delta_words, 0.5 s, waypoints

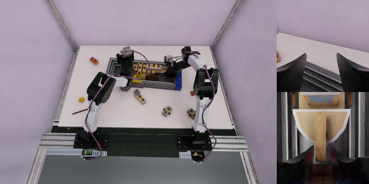R 197 886 628, -75 65 7, 10 1 99, 30. L -119 766 727, -33 -17 93, 94 0 33, 60. Camera 935, -1 88 48, 100 2 0

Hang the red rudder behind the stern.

R right 33 up 29 near 3 cw 1 open 1 L tipaway 0 close 1
